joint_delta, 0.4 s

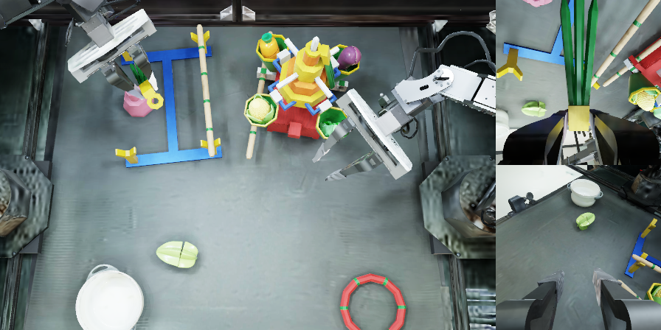R joints -39 -24 47 62 60 71, 34 -148 203, -41 69 -60, 79 59 14, 29. L joints 51 0 18 -37 75 -59, 176 153 187, -37 -45 -81, 52 -83 22, 19. Camera -151 -21 908, 26 0 -97, 0 -100 0

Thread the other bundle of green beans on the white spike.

R609506498457476518499 L474525443428483418481
